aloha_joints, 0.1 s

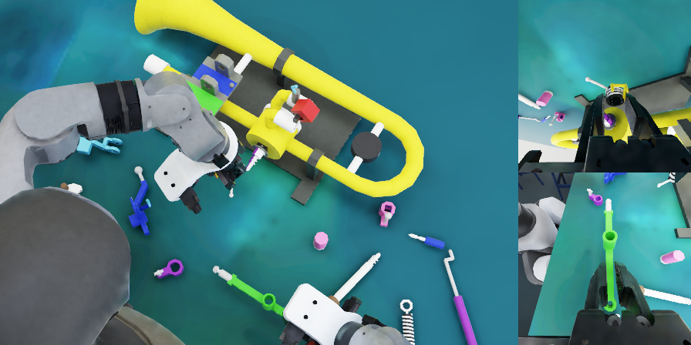R joints 18 -56 -6 -23 13 7 68, 150 -159 55, 13 70 -70, 99 -17 1, 10. L joints -93 27 -84 29 52 -58 -38, 313 3 59, 21 -15 -97, 54 84 -2, 25. Camera 6 -175 949, 33 14 -93, 40 -92 0
[-1.625, 0.467, -1.460, 0.511, 0.914, -1.016, -0.659, 0.30, 0.308, -0.975, -0.111, -0.403, 0.226, 0.121, 1.187, 0.12]

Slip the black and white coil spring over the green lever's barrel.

[-1.595, 0.558, -1.390, 0.372, 0.747, -0.949, -0.759, 0.08, 0.308, -0.975, -0.111, -0.403, 0.226, 0.121, 1.187, 0.00]
